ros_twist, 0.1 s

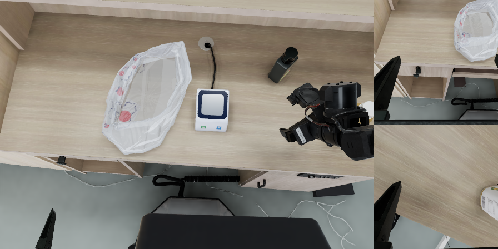R 382 -265 130, 47 10 -88, 49 -85 16, 104. L 137 335 275, 95 -2 -30, -1 -100 3, 106. Camera 142 26 832, 30 0 -95, 1 -100 0

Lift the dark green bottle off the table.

right_twist: {linear: {x: 0.102, y: 0.029, z: 0.027}, angular: {x: 0.05, y: -0.27, z: -0.63}}
right_gripper: {position: 0.096}
left_twist: {linear: {x: 0.000, y: 0.000, z: 0.000}, angular: {x: 0.00, y: 0.00, z: 0.00}}
left_gripper: {position: 0.106}
